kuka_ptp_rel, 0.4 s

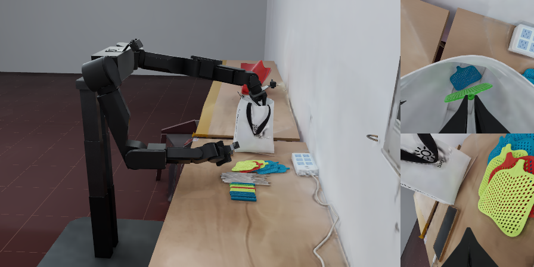R joints -20 0 9 -68 -54 17 51, 513 0 77, 46 80 -38, 36 -56 -75, 0. L joints 77 -25 -80 53 81 45 -61, 669 270 230, 39 12 -91, 30 -95 0, 8. Camera 573 -1763 821, -10 93 -34, 99 11 0

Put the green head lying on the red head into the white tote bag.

L: PTP_REL {A1 -1.45, A2 0.70, A3 0.35, A4 -1.63, A5 0.15, A6 -0.83, A7 1.30}
L: GRIP(5.1)
